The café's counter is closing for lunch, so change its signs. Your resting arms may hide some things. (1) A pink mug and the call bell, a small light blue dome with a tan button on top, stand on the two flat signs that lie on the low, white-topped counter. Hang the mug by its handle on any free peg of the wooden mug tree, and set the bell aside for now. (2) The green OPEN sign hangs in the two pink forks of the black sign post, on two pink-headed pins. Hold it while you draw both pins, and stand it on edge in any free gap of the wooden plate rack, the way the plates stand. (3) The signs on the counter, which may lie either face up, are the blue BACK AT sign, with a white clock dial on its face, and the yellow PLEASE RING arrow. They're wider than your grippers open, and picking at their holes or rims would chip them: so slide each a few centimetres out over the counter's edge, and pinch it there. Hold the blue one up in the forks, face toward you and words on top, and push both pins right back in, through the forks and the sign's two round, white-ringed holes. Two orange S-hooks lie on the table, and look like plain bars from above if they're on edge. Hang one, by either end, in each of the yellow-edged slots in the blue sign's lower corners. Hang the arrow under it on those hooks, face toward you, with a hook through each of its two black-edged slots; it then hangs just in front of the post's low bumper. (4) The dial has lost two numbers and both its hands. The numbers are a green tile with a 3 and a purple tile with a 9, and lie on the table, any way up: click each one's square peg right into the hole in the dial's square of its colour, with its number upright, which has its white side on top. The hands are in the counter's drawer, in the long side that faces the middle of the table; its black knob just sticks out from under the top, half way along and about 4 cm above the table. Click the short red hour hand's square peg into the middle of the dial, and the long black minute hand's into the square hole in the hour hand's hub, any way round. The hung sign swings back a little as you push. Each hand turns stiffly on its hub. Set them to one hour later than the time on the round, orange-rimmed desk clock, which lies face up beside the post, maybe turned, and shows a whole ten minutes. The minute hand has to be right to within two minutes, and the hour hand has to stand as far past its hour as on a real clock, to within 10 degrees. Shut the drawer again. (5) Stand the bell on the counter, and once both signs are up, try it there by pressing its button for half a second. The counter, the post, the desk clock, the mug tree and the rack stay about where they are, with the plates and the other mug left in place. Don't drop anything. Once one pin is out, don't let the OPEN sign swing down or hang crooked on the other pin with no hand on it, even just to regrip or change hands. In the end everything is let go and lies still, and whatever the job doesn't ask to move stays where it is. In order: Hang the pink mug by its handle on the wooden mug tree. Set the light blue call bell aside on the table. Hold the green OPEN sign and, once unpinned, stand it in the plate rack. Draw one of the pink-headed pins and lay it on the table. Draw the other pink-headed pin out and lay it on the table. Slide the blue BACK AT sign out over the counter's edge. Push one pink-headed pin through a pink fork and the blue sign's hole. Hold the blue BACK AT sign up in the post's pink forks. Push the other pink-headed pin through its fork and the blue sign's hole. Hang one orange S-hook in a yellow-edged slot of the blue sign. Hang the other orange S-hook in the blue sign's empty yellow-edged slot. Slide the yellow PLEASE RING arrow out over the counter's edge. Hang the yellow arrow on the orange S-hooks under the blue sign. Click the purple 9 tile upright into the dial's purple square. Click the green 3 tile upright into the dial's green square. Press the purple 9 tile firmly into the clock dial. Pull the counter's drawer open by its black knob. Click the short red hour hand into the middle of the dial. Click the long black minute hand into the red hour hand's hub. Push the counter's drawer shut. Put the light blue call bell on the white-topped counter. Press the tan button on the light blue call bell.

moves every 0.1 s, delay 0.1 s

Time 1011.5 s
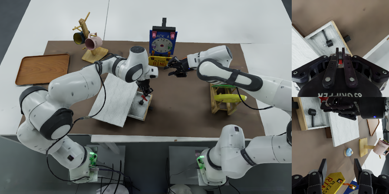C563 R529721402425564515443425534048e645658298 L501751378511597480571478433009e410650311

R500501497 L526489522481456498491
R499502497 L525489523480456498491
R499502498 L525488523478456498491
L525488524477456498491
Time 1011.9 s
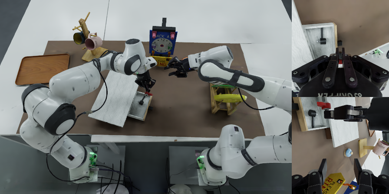C563 R530721401424563514444425534048e648659299 L504746383523593472592470476009e412651314

L525488525477457499491
L525488525477458499491
L525488524476460499491
L524488523476462499491
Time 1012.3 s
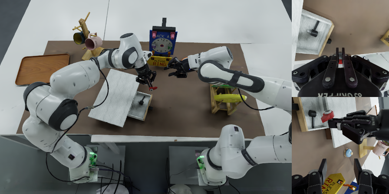C563 R529721401424563514444425534048e648659299 L509741389538587467591472530009e412652318

L522489524476464499491
L522489524476465498491
Re503502503 L522489524475466498491
Re503502503 L521489525474467498491
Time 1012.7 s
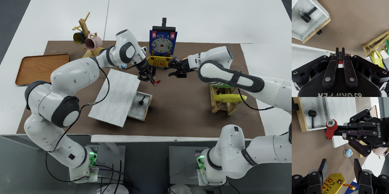C563 R529721401424564514443425534048e648659299 L513737393550579465573483566009e413653321

L520490524475470498491
R499498500 L519491523477473498491
R500497500 L518492522479477498491
R500497500 L518493520481479497491
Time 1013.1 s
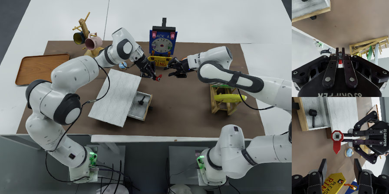C563 R529722401424564514443425534048e648660300 L515733397559572464551501586009e413654323

R500498500 L517493520482481497491
L516494519483482497491
L514497517487487497491
L512499515492492497491
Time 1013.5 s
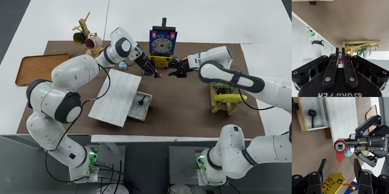C563 R529721401424563514444425534048e649660300 L517731399565567465536514592009e413654324

L510501514495496497491
L510502513496497497491
L510502512497498497491
L510502512497498497491
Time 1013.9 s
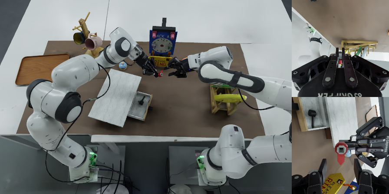C563 R529721401424563514444425534048e649660300 L518730400566566465534516593009e413655325

L508503511497498497491
L506503508
L503501504
hold
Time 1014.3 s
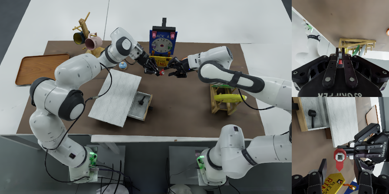C563 R529721401424563514444425534048e649660300 L520732402568564464532518593009e415656327

L499497498
L498497497
L498498497
L498499497
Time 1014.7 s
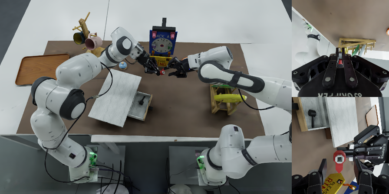C563 R529721401424563514444425534048e649660300 L521731403568564464532518593009e415657328

L498499497
L498499497
L498499497
L498500497
L498501497
L498502497
L498502498
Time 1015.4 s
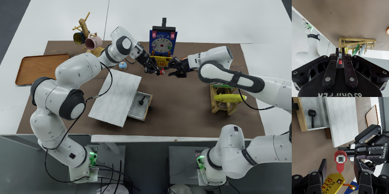C563 R529721401424563514444425534048e649660300 L521731403568564464533517593009e415656327

L499501499
hold
hold
hold
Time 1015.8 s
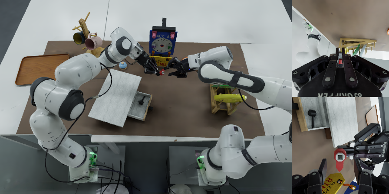C563 R529721401424563514444425534048e649660300 L520731402568564464532518593009e415656327

hold
R495505501499501499500
R491509502498502499500
R487511502498503499500
R487513504498503498500
R488513506500504498500
R490513508500504498500
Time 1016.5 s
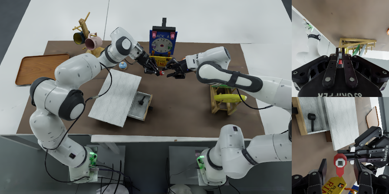C563 R526723400424564512444426537048e648660302 L520731402568564464532518593009e415656327

R491513509501503498500
R491513509501503499500
R491512509501503499500
R492509508501503499500
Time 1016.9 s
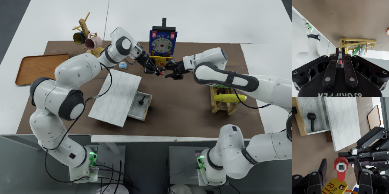C563 R524725400425564513443426537048e646659304 L520731402568564464532518593009e415656327

R494507508
R496505508
R498505508
R498504508
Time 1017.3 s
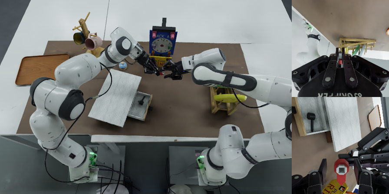C563 R523726400425565513443427537048e645659305 L520731402568564464532518593009e415656327

R498504508
R498504506
R498504504
R499502502
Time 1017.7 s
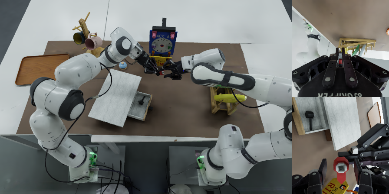C563 R523727402425565515444427539048e644658305 L520731402568564464532518593009e415656327

hold
R500498499
R500497499
R500498498
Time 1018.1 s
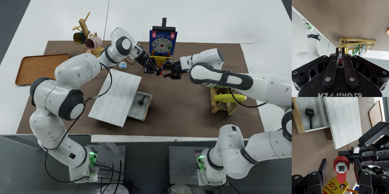C563 R522727403426565516443427538048e642657305 L520731402568564464532518593009e415656327

R501498498
R501499498
R501499498
R502499499
R502499499
R502499499
R502499499
R501499498
R501499498
R501499498
R500499498
R500499497
R500500497
R500500497
R500500498
R500500498
R500500498499499501460
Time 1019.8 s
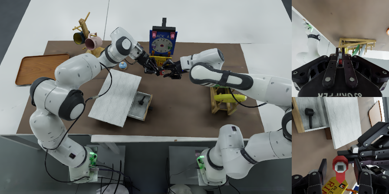C563 R523727403426565516443427538048e642657305 L520731402568564464532517593009e415656327

R500500498499499501460
R500500498499500501460
R501500499500500501468
R500500500500500500475
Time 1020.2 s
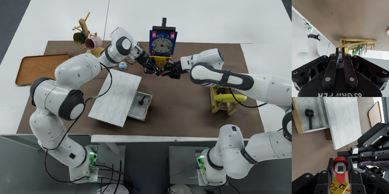C563 R523727402426565515444427538026e643657305 L520731402568564464532517593009e415656327

R500500500500500500475
R500500500500500500475
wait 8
L499501501500500500519
L499501501500500500519
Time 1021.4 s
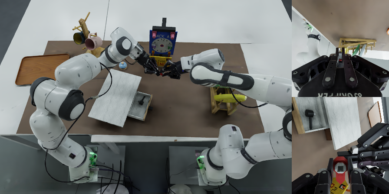C563 R523727402425565515444426538026e643657305 L520731402568564464532517593009e415656327

L499501501500500500519
L499500500500501500508
hold
L500499498
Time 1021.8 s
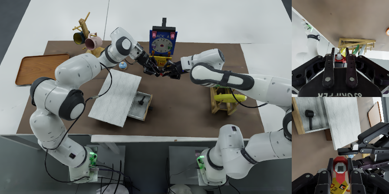C563 R523727402425565515444426538026e643657305 L520731403568564465532517593028e415656327

L500499498
L500499498
L500499498
L500499498
L500499498
L490489504
L479479510
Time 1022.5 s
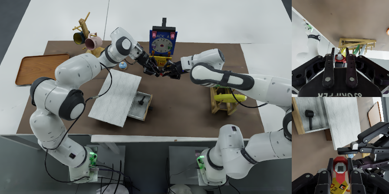C563 R523727402425565515444426538026e643657305 L520731402568564464533517593028e414656327

L466474513501501501500
L456472513502502502500
R500501505502499494490 L448479505505505504500
R500501510503497488490 L445485498507508506500
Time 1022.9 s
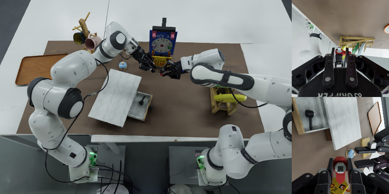C563 R523727402425565515444426538026e643657304 L510724407568563463535516592028e412655327

R501502514506497481490 L437489492510511507500
R502503519507499476490 L430491489512514508500
R502508525509503468490 L423492487514517509500
R501512529511505462490 L419493486515519509500
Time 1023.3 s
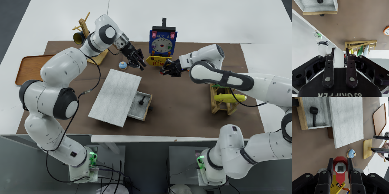C563 R523724403433573516433432530026e637654302 L492720407559571461547509588028e407653324

R500515532512507459490 L418495485517522510500
R499517534513509458490 L418497484519524511500
R499517535514510460490 L419500484521527513500
R500515536516510462490 L420502484523530514500
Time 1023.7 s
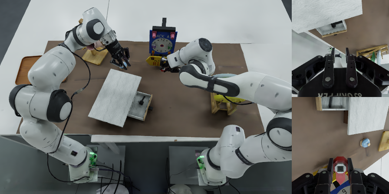C563 R524724409465589529413457526026e622649299 L468718406542583463567499574028e402651318

R500513535517511465490 L424503484525533514500
R500511533517511467490 L427505484526535514500
R499509532519510470490 L431505485526534514500
R497508532521509471490 L435506487526532513500
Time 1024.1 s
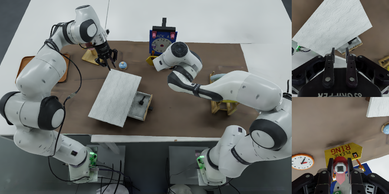C563 R526725414494590543406480528026e609647299 L449719406521594473587495550028e399648310

R496508531523508474490 L443506486523528511500
R495508530525508475490 L450505486520524509500
R494508530526506477490 L456505486517520508500
R492507529527505479490 L459504488515517507500
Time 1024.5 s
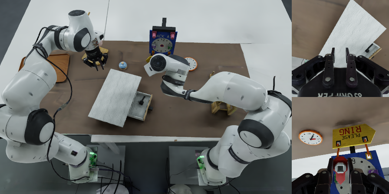C563 R527725421519576562405498532026e600647301 L432719405506599489597497522028e393647297

R491507529528502482490 L472504490511512505500
R489507528529499484490 L483504492507507503500e493502474
R488507527530496487490 L491503494505504502500e497502482
R488509524531493489490 L494503497504503502500
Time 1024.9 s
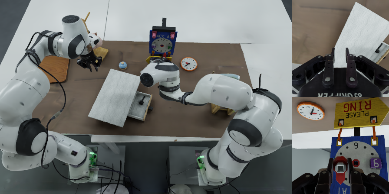C563 R528723429532551580406505534026e592648304 L425719403502600496599499512028e390647290

R488510521530490492490 L496503498504502502500
R489511519530488494490 L496503498504501502500
R489511518527485496490 L496502497503501502500
R490512518525484498490 L496500496
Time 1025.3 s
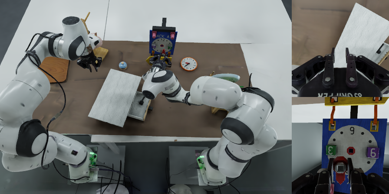C563 R527722436527521594404504526026e587650306 L425720403501600498600499510028e390647289

R491513519519485500490 L497499497
R491513520514487501490 L498498498
R492513526509491500490
R492512531505494500490
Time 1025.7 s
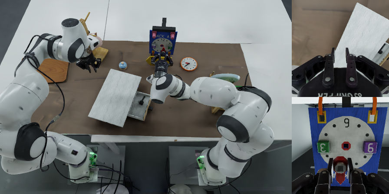C563 R528722441513500599401499513026e585651308 L423719402500600500600500509028e389647286

R491513526502496499490 L501501502
R487514519500497499490 L501501502
R485515513500497499490 L501501502
R485516509500497499490 L501501502
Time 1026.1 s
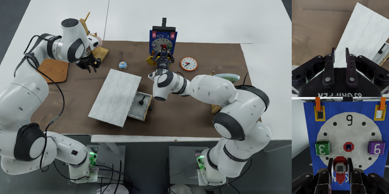C563 R529721446512498599401499512026e583652309 L423719402500600500600500509028e389647286

R486517507500497499490 L501501502
R486517507500497499490 L501501502
R488515506500497499490 L501501502
R491512505 L501501502
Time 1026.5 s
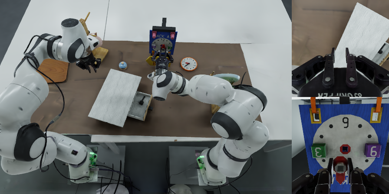C563 R527722447511498599401499511026e582652310 L423719402500600500600500509028e389647286

R495507504 L501501502
R499502502 L501500502
L501499502
R502497498 L501498501
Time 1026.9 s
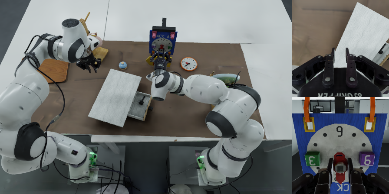C563 R525726448509498600400500509026e578654312 L424720402500600500600500509028e389647286

R502497498 L500498501
R502498497 L500498501
R502498497 L500498501
R502498497 L500498501
R502498497
R502498497
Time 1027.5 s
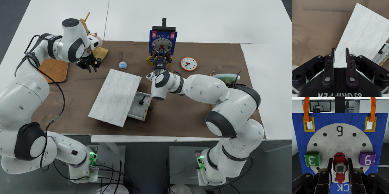C563 R525725449510498600400500510026e578654312 L424720402500600500600500509028e389647287

R502498497
R502498497
R502499497
R502500497
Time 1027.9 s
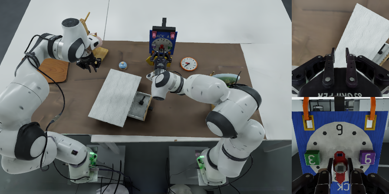C563 R525725448509498600400499509026e579654312 L424720402500600500600500509028e389647287

R501501498
hold
hold
hold
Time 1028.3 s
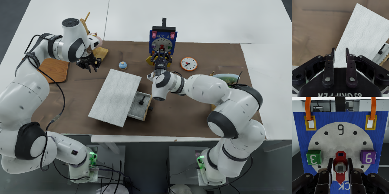C563 R526725448509499600400499509026e580653311 L424720402500600500600500509028e389647287

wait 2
R500500503499500500490
R500501506498499501490
R500501506
R499500506
R498498505
R497498504
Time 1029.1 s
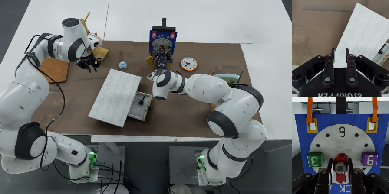C563 R526726448509500600400499509026e580653312 L424720402500600500600500509028e389647287

R497498503
R497499503
R497499503
R498500503
R499500502
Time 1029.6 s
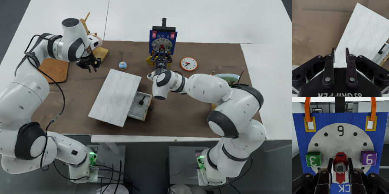C563 R526725449508500600400499508026e580653312 L423720402500600500600500509028e389647287

R500501502
R500502502
R500502501
R500502501
R500502501
R500502501
R500502501
R499502501
R499502501
R499502500
R499501500
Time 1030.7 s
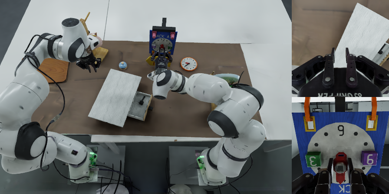C563 R526725449508501600400499508026e580653312 L423720402500600500600500509028e389647287

R499501500
R499500500
R499499500
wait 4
R499500503
R500500505
R500500508503500500490
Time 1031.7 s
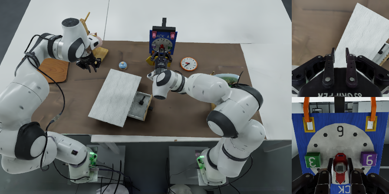C563 R526725450508500600400499508026e579654312 L423720402500600500600500509028e389647287

R500501510506500500490
R500502508505500500490
R501502509507500499490
R501500509508500499490
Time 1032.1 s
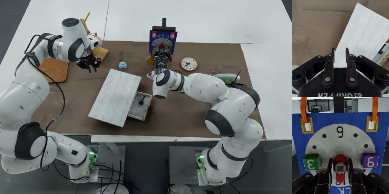C563 R526726452508496600400498508026e577655313 L423720402500600500600500509028e389647287

R501500507507501499490
R501500505505501500490
R501500503
R501499501
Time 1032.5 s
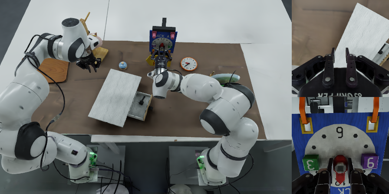C563 R526726454508491599400498508026e574656315 L423720402500600500600500509028e389647287

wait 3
R500499502
R500499505
R501499507
R501498510
R501498511
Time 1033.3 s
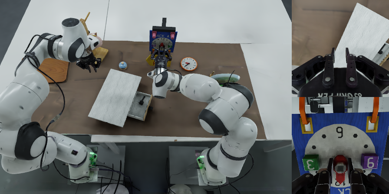C563 R526726454508490599400498508026e573657315 L424720402500600500600500509028e389647287

R501498509
R501498508
R501499506
R501499505
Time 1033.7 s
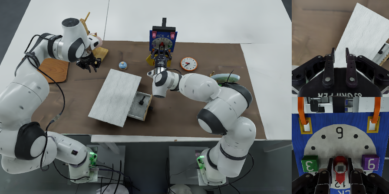C563 R526726456508489599400498508026e572657316 L424720402500600500600500509028e389647287

R501499505
R501499505
R501499503
hold
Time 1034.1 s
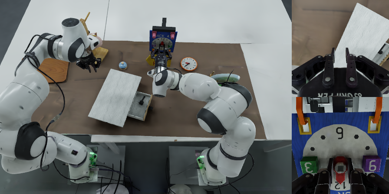C563 R526725457508489599400498508026e572658316 L424720402500600500600500509028e389647287

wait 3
R500500498497500500490
R500500495495500500490
R500500492493500500490
R501500490492500500490
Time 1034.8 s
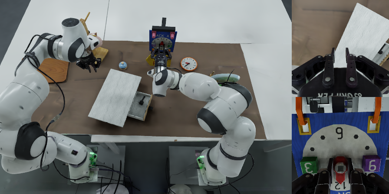C563 R526725457508490599400498507026e573657316 L424720402500600500600500509028e389647287

R501500487490501500490
R502500487492501506490
R501500487494500513490
R500500488496500520490
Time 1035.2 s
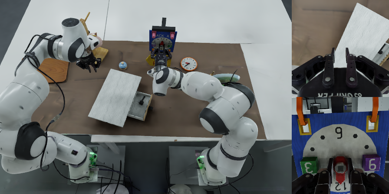C563 R526725457508496600400494507026e575656315 L424720402500600500600500509028e389647287

R500500488498500525490
R500500488498500527490
R500500489499500528490
R500500489499500526490
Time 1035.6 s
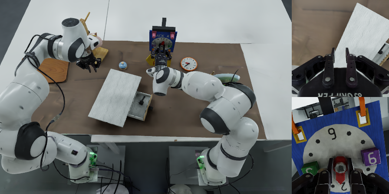C563 R526725456507496600405469506026e575656315 L424720402500600500600500509028e389647287

R499500489499500524490
R499500489498500516490
R499500489498500509490
R499500489498500505490
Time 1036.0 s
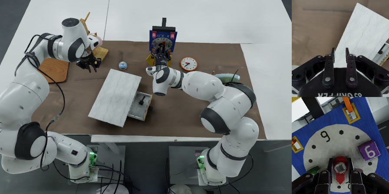C563 R526725456507496600412453505026e575656315 L424720402500600500600500509028e389647287

R500500489498500503490
R500500489497501498490
R500500489497501494490
R500500489497501494490
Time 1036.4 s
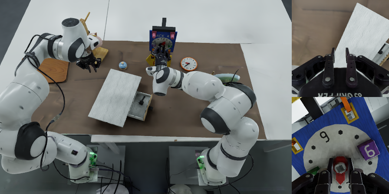C563 R526725456508496600413452505026e575656315 L424720402500600500600500509028e389647287

R500500489497501495490
R500500489497501497490
R500500489497501497490
R499500489497500498490
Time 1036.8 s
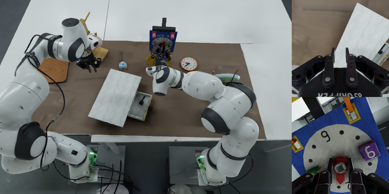C563 R526725456508496600411454505026e575656315 L424720402500600500600500509028e389647287

R500500489497500498490
R501500490
R503501492
R503501495
